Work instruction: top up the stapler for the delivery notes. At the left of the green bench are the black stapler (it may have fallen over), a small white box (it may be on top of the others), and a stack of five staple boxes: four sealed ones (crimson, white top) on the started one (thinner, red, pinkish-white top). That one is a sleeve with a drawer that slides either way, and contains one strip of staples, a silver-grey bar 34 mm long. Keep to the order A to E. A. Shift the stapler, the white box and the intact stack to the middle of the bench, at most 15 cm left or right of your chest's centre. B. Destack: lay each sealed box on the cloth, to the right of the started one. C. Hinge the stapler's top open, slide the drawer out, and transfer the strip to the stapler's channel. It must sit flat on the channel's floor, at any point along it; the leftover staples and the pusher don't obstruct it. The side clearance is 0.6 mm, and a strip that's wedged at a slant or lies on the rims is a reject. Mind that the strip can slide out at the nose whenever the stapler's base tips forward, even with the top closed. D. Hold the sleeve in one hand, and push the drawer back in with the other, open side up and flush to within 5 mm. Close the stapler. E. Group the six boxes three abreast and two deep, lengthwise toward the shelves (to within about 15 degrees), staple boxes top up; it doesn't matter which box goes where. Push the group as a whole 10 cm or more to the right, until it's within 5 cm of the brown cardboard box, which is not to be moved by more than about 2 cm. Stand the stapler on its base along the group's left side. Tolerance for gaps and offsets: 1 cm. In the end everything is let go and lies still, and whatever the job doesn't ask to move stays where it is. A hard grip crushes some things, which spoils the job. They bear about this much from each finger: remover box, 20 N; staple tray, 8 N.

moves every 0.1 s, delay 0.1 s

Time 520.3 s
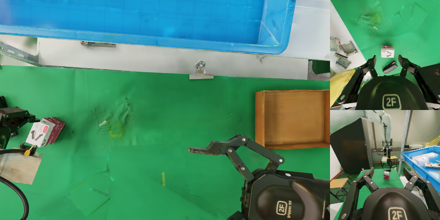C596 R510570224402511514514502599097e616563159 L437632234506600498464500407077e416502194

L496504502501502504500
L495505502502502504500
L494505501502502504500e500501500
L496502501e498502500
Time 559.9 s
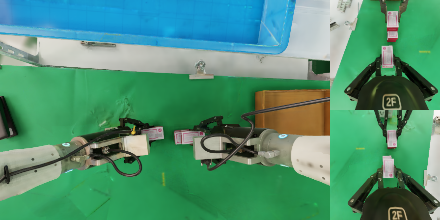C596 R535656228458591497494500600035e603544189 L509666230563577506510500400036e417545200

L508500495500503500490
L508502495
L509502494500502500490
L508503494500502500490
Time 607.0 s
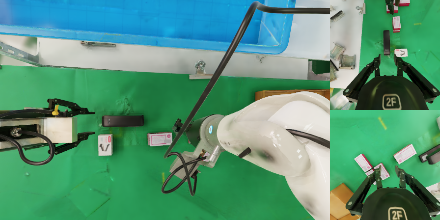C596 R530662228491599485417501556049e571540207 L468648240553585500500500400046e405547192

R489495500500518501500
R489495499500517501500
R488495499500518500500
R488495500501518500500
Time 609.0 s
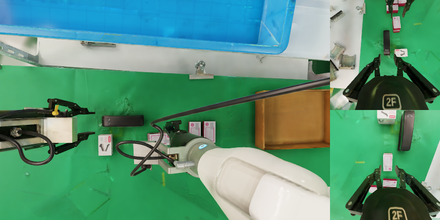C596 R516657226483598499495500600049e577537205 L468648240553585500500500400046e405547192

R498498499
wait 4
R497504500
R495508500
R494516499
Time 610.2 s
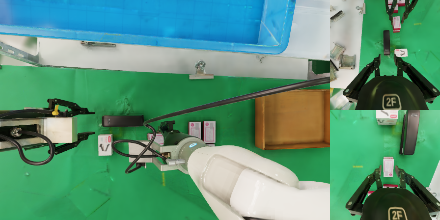C596 R513664226482598499495500600049e574542206 L468648240553585500500500400046e405547192

R501503499500500499494
R501502499500500499487
R501502499500500499487
R501501499500500500487
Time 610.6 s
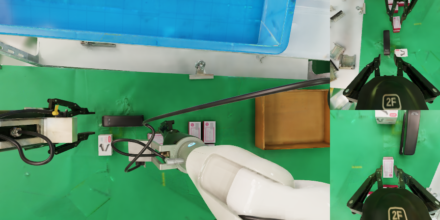C596 R512664226483598499496500600036e574542206 L468648240553585500500500400046e405547192

R502501499500499500490
R501501499500499500491
R500501499500500500494
R500501499500500500494
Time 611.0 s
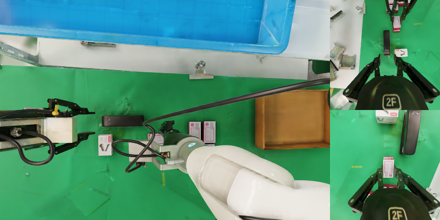C596 R513664226483598499495500600035e574542206 L468648240553585500500500400046e405547192

R500499499500499500504
R500497499500497500500
R501494499500491500500
R502492500500487500500
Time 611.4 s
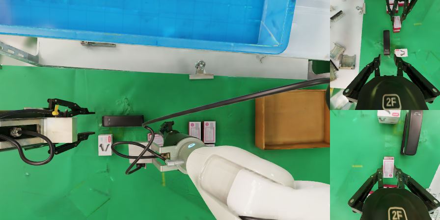C596 R514664225483599498488500599035e574542206 L468648240553585500500500400046e405547192

R504493499500485500500
R506495497500483500500
R509497496500483500500e504505498
R511498496500483500500e506506497
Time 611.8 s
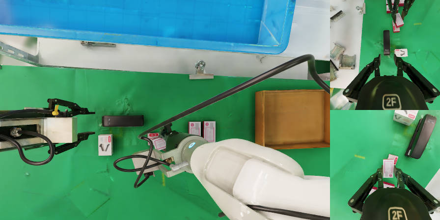C596 R516662224484599494463500593035e574541206 L468648240553585500500500400046e405547192

R513500494500483500500
R512499494500483501500
R512499494499482501500
R512499494499483500500
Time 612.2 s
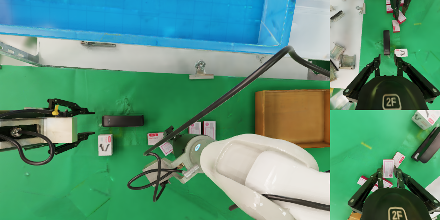C596 R522662221487599489438500579035e576543205 L468648240553585500500500400046e405547192

R511498494500483500500
R511498494500483500500
R513499495500483500500
R513499495500482500500
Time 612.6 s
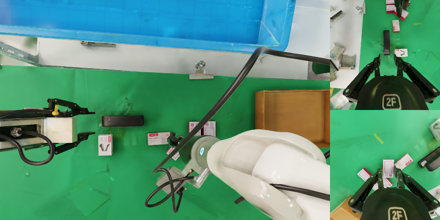C596 R527662219490598486420500560035e577542205 L468648240553585500500500400046e405547192

R514499494500482500500
R513498494500483500500
R514498495500483500500
R513499494500482500500
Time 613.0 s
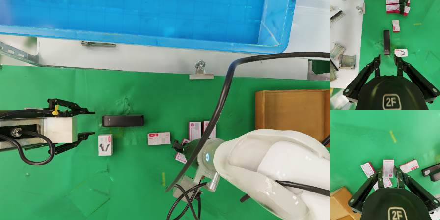C596 R532663216494598484407500536035e577542204 L468648240553585500500500400046e405547192

R513499494500482500500
R513499495500482500500
R513500496501484500500
R512502496501485499500
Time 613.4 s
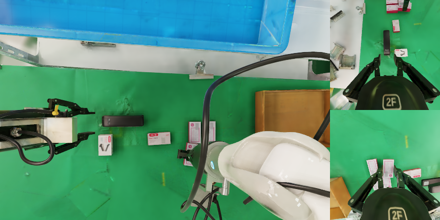C596 R537663213498598483401500510035e578542204 L468648240553585500500500400046e405547192

R507501498500491499500
R503503500500497500500
R501506500500498501500
R502508500
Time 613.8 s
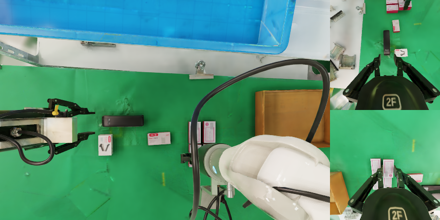C596 R539665213500598483400500501035e579543204 L468648240553585500500500400046e405547192

R502507500500499500500
R501504501
R500504501
R499506501
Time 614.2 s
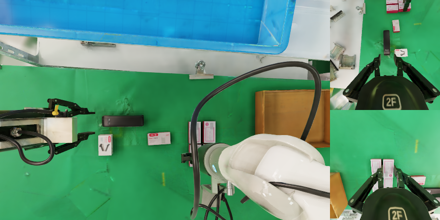C596 R540667213500598482400500500035e579544204 L468648240553585500500500400046e405547192

R500504500
hold
hold
hold
R500500501500499500514
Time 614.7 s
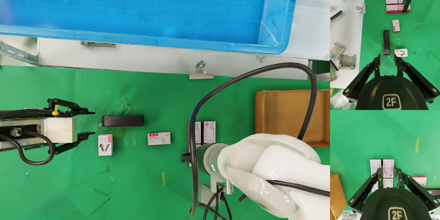C596 R540668213500598482400500500035e578545204 L468648240553585500500500400046e405547192

R500500501500499500505
hold
hold
hold
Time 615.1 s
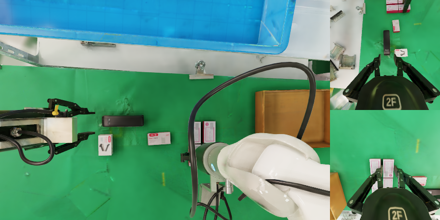C596 R540668213500598482400500499040e578545204 L468648240553585500500500400046e405547192

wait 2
R499496500 L506502500
R499492501 L511503500
R495488504502500505510 L523507499
R491485507502500509510 L532510499501500499500
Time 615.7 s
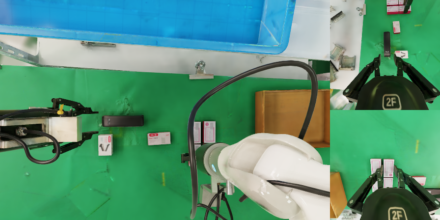C596 R539666213500598483400499499041e579544204 L472648241553585500501500400046e406548192

R495489506501501506507 L525507498
R490492509502501509500 L523508498
R485493512504500515500 L529510500
R491495509503502511500 L525507498
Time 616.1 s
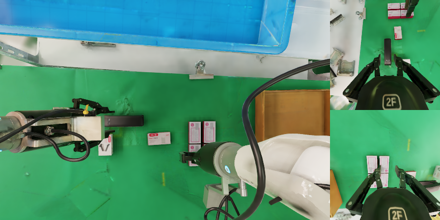C596 R535662216483598486402483497049e588543199 L484652241553585501501500400046e408551193

R491495508502502511500 L515505499
R483492511503500516500 L512505500
R485492514503502518500 L510503499
R484491514503503518500 L504501499
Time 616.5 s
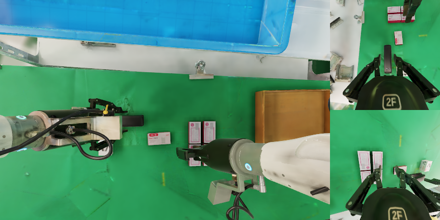C596 R529659220464593489407463496049e597547193 L490653241554584501501501400046e411552195

R484491514502503518500
R484492513502502518500
R491495508501503511500
R492498506500503511500
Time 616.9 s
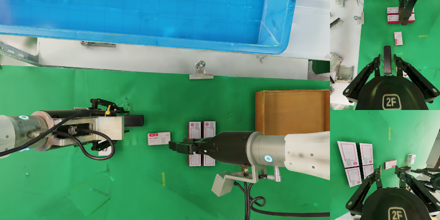C596 R524657224444582492417444497049e600554188 L490653241553585501501501400046e412552195

R489498508502501515500
R492500504500502510500
R493502501500502508500
R494504502501501508500
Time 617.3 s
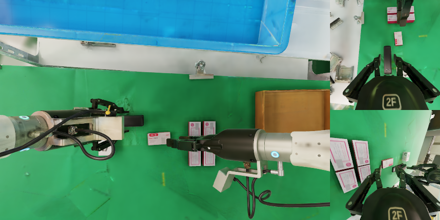C596 R520657227431573495428431495049e597560187 L490654241553585501501501400046e412552195

R497508499499502507500
R495505502500501508500
R495503501500501506500
R493501500500502505500e494508499
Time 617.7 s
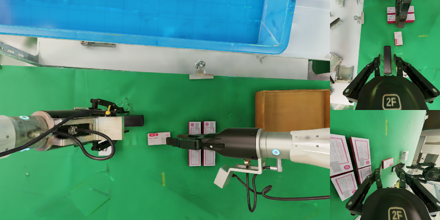C596 R520660227426567495433426496049e591565188 L490654241553585501501501400046e412552195

R496503501502503504500
R499504500501502502500e507506491
hold
R500499502e505500497
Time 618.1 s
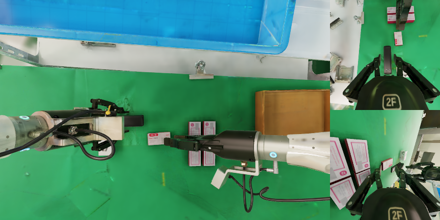C596 R519661226423564498436423497049e589568188 L490654241553585501501501400046e412552195

R499498501e505499497
Re505499497
R501499502e505499497
Re505500497
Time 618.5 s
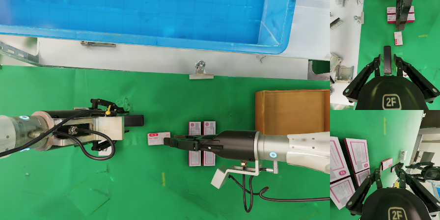C596 R519661226423564498437423497049e589567188 L490654241553585501501501400046e412552195

hold
hold
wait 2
R499503500
R498506500
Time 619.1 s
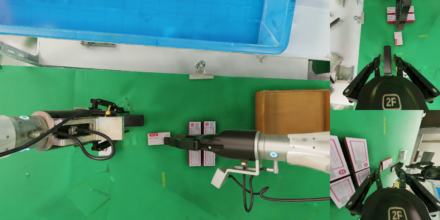C596 R519661227423564498436423497049e589567188 L490654241553585501501501400046e412552195

R494505499e502504496
R492503499e505503494
R492501499e507502493
R492501498e508502493
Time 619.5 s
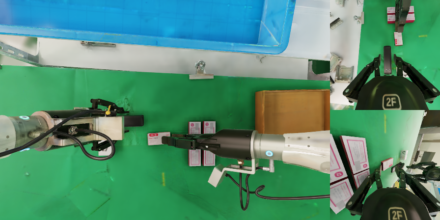C596 R517663227423564498437423497049e587568189 L490654241553585501501501400046e412552195

R494501498e507502494
R498502498
R501499499
R504496499499501500500
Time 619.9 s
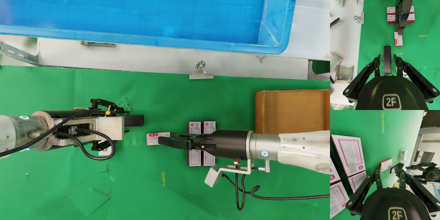C596 R515662227423563498437423497049e590568187 L490654241553585501501501400046e412552195

R507493500497505497500
R507490500495508494500
R507490498494510491500
R505492499493512489500
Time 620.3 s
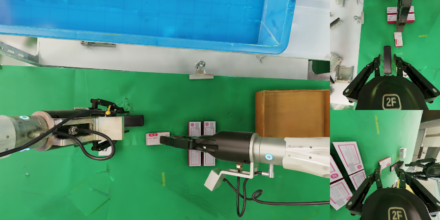C596 R517658227428569501432428512049e601563181 L490654241553585501501501400046e412552195

R502493503493512490500
R500493506493512491500
R496497508491512492500
R492499511491512494500
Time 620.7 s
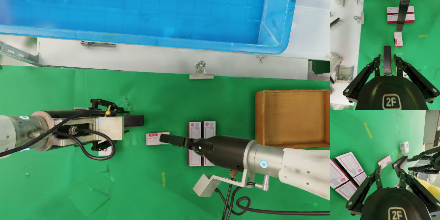C596 R517656228438579505428441536049e606555181 L490654241553585501501501400046e412552195

R489500511490512495500
R489500511490512495500
R489500511489512496500
R489501510489512496500
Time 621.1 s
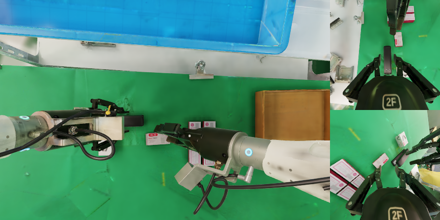C596 R513656232444583504432452556049e601551188 L490654241553585501501501400046e412552195

R489500510488513498500
R489500510489513500500
R490501509488513501500
R489500507488513501500
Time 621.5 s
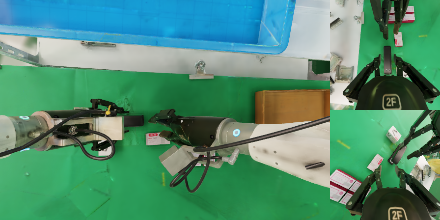C596 R508656237446584499447466578049e592550195 L490654241553585501501501400046e412552195

R489499508488514502500
R489500508488514502500
R490503506488514503500
R489504503489514504500
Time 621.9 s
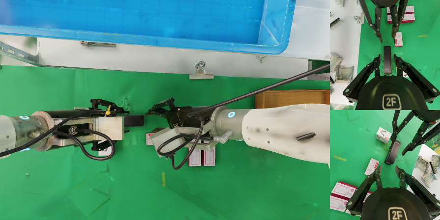C596 R504656241443582497466480592049e585551199 L490654241553585501501501400046e412552195

R492508500489514505500
R494508498491512505500
R496506498494509504500
R496505499495508504500
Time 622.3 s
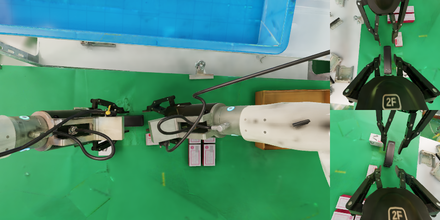C596 R502659240438578497483491598049e582556198 L490654241553585501501501400046e412552195

R497506501494510504500
R497507500494509504500
R497505500495507503500
R497503498496506502500
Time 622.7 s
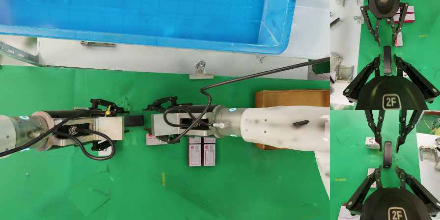C596 R501661241434575499496498600049e583559197 L490654241553585501501501400046e412552195

R496501498498503501500
hold
hold
hold
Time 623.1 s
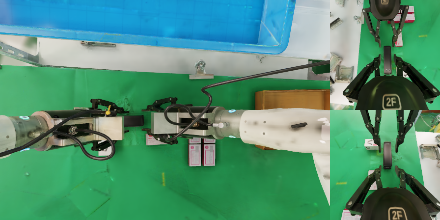C596 R500661241433575499499500600049e583560196 L490654241553585501501501400046e412553195

R498503499 L501504500
R496504499 L502508500
R493508498 L503515500499500499500
R490511498 L503519500
R490512497 L503514498
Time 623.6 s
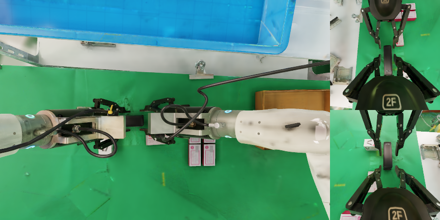C596 R498664240433575499499500600049e582561196 L490658241554584500500500400046e414554195

R491510498 L502508500
R495507499 L501503502
R496505500
R498502500500501501492 L500499502500499500495
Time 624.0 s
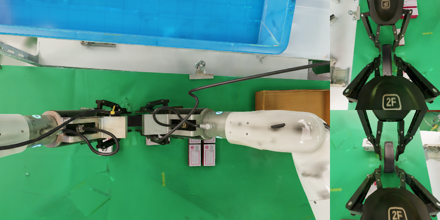C596 R495667240434575499499500600049e579563196 L491662240554584500500500400046e415557195

R498500499500501501492 L500499502500499500495
R500500500500500500484 L500499501501500500493
R501500500500500500484 L500500501501500500493
R500500500500500500486 L498501500500500500493
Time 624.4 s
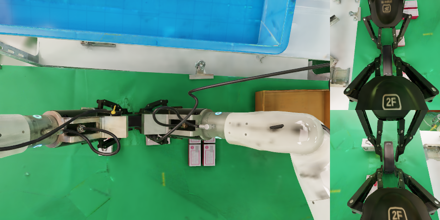C596 R495668240433574500500500600036e579564196 L492661240554584501501500400039e415557195

R500500500500500500492 L499501500500500500493
R500500500500500500492 L500500499500500500493
R499500500500500500492 L501499500500500500493
R499500500 L500500501500500500493
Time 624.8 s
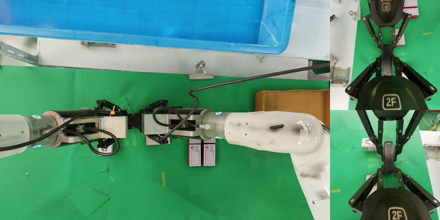C596 R495668240433574500500500600033e579564196 L491661240554584500501500400032e415557195

R499500499 L500500500500500500495
R500500500 L500500500500500500495
R500500500 L499497501500500500506
L498494501
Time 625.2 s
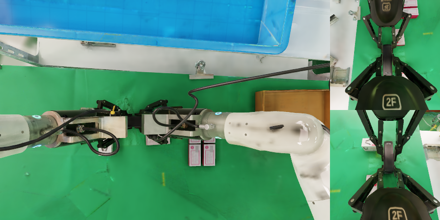C596 R495668240433574500500500600033e579564196 L491661240554584500501500400032e415557195

L494486501500500499500
L490479501500500498500
L482477501500500497500
R502501500 L475477501500499497500
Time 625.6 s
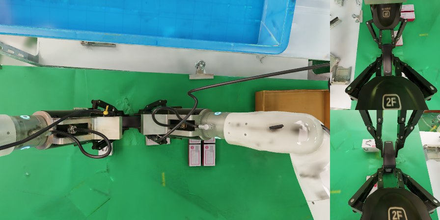C596 R494667240433574500500500600033e579564196 L488654240557582500500500400032e411554194

L469484501500499497500
L468491501
L475497501499499499500
L478501500
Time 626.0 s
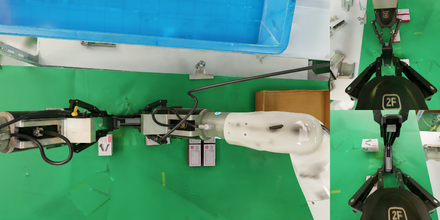C596 R495667240433574500500500600033e579564196 L478648240560580500500500400032e407552192

L480504500
L481506500500499500500
L483506500
L485507499
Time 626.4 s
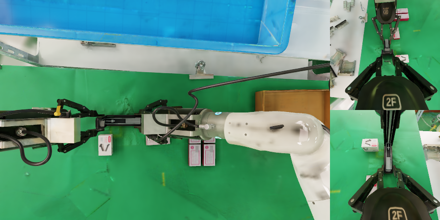C596 R495667240433574500500500600033e579564196 L474648240562579501500501400032e406552192

L487506499
L488507499
L489507499499500500500
L490506499
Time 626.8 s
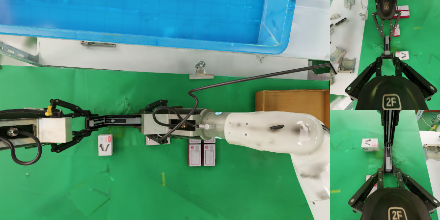C596 R495667240433574500500500600033e579564196 L469650241562579501500501400032e407552192

L494505498
L496504498
L497504499
L497504499
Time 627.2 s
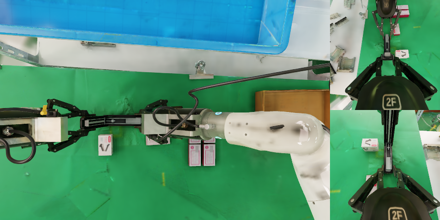C596 R495667240433574500500500600033e579564196 L468650241562578501501500400032e409553193

L497504498
L497504498
L497504499
L497503499
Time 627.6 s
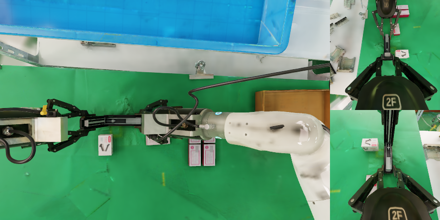C596 R495667240433574500500500600033e579564196 L468650241562578501501500400032e409553193

L498503499
L498503499
L498503499
L498503499
L498503499
L498503499
L498503499
R499500500500500500516 L498503499500500501515
